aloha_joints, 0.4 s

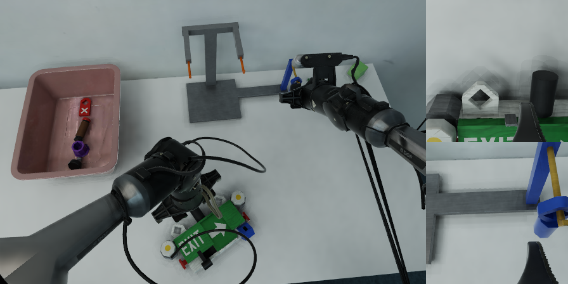R joints 8 109 -70 -22 14 29, 493 -258 119, 68 -1 -73, -2 -100 0, 38. L joints -44 113 -80 -2 59 -74, 268 24 74, 0 -6 -100, 48 -88 5, 40. Camera 95 1 703, 45 -5 -89, -12 -99 0
[-0.763, 1.965, -1.397, -0.040, 1.023, -1.286, 0.40, 0.144, 1.897, -1.225, -0.392, 0.250, 0.507, 0.38]

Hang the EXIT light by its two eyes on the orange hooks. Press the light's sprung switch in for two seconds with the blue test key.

[-0.781, 2.030, -1.324, -0.044, 0.885, -1.296, 0.40, 0.136, 2.034, -1.325, -0.416, 0.207, 0.521, 0.38]
